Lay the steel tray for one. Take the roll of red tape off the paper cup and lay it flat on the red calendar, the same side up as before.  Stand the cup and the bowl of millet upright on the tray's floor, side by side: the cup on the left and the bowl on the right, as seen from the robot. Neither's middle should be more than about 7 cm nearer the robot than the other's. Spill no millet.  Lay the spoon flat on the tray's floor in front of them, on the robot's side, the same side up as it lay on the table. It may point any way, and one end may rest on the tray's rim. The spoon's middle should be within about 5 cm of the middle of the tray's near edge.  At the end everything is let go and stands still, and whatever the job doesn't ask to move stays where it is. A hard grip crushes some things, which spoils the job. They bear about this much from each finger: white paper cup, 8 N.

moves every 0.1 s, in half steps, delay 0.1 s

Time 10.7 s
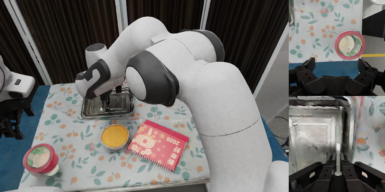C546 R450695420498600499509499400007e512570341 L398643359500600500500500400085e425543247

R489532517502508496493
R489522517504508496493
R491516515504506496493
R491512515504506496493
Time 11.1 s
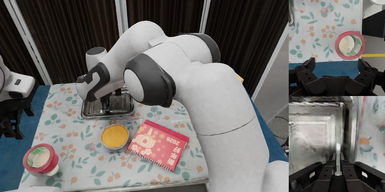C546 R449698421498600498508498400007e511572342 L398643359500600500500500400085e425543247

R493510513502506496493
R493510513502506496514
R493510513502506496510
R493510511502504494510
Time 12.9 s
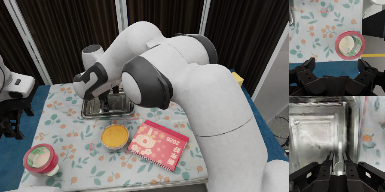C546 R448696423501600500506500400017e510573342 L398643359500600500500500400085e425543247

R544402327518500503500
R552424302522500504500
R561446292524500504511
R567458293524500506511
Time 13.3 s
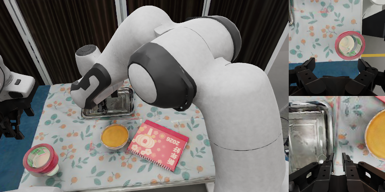C546 R450683405501600509506509401017e515556327 L398643359500600500500500400085e425543247

R566466309522500506510
R564470325519500508500
R554476354515500507500
R546484377511500509500
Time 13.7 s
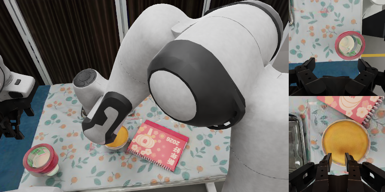C546 R457681379502598520506520402028e522544311 L398643359500600500500500400085e425543247

R536490409507500509500
R527496434503500508500
R520498457501500508500
R514498473502500506500
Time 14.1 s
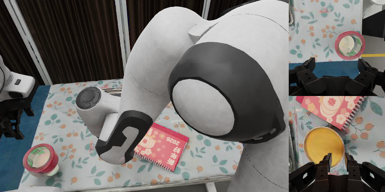C546 R461681367501597523506523403028e526541305 L398643359500600500500500400085e425543247

R512494481502500506500
R507492483502500506500
R505490482501498508500
R505490482501498508500
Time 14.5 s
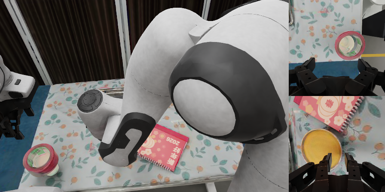C546 R462682366502597524506524403028e527541304 L398643359500600500500500400085e425543247

R505490482502500506500
R507490483500500506500
R507490485
R505488488
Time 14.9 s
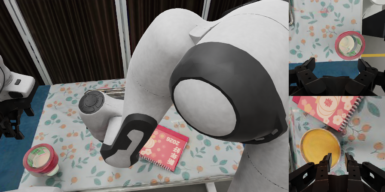C546 R462682365500597524506524403028e527541304 L398643359500600500500500400085e425543247

R505490492
R502492496
hold
hold
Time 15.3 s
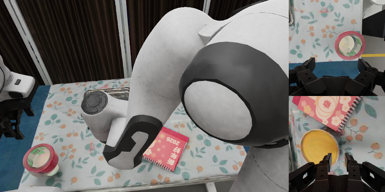C546 R463680364498597525506525403028e529540302 L398643359500600500500500400085e425543247

R498506502
R498506502
R498506502
R498506502
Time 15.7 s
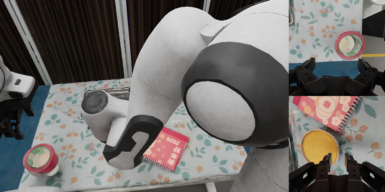C546 R463680364498597525505525403028e530539302 L398643359500600500500500400085e425543247

R498506502
R498506502
R498506502
R498506504
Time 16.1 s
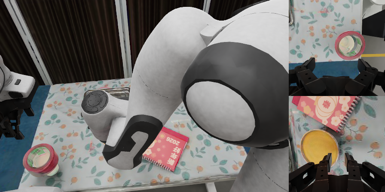C546 R463680364498597524505524403028e529539302 L398643359500600500500500400085e425543247

R498504504
R496502504
R496500506
R496498506
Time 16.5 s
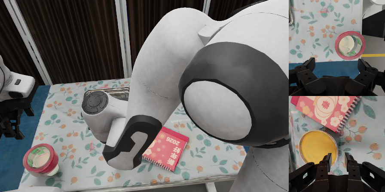C546 R463681363499597524506524403028e529540302 L398643359500600500500500400085e425543247

R496498506
R496498504
hold
hold
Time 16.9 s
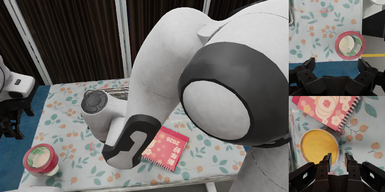C546 R463681364498597524506524403028e529540303 L398643359500600500500500400085e425543247

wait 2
R502514502
R502528506
R501538510
R499542514
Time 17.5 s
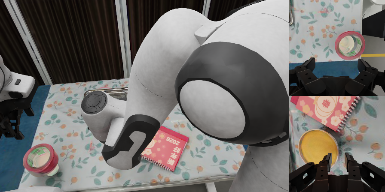C546 R463682364499597523506523403028e528540304 L398643359500600500500500400085e425543247

R497538516
R497534516
R495524512
R495518510504502502500
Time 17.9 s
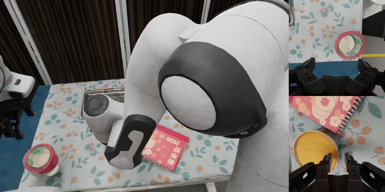C546 R463688365500598522507522403028e524542307 L398643359500600500500500400085e425543247

R496508506504502504500
R496502504506502504500
R496498504506504504500
R496498502504504502500
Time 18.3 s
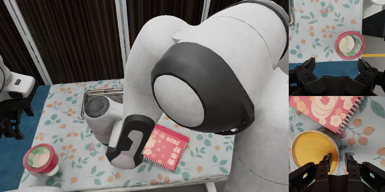C546 R463690366499597522507522403028e522544309 L398643359500600500500500400085e425543247

R496498502
R496498500
hold
hold
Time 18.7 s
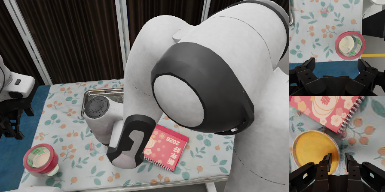C546 R463689366499597523507523403028e522544309 L398643359500600500500500400085e425543247

R500500500502502502472
R500500500502500502472
R502500500500500502475
R502502500500500500490
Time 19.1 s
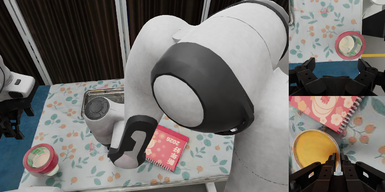C546 R462689367499597524506524403008e522544309 L398643359500600500500500400085e425543247

R502500498500500500494
R502500498500500500494
R502500498500500500494
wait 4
R502488500
R502476500
R502456498
R502438498
R502430498
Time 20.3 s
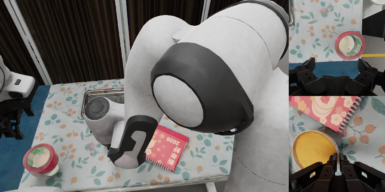C546 R462689367498597524505524403006e523543309 L398643359500600500500500400085e425543247

R504428498
R508440497
R511454493
R513468491
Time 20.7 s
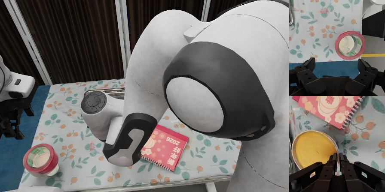C546 R461683368498597525504525403006e525541306 L398643359500600500500500400085e425543247

R513474491
R511476493
R509476493
R506476495
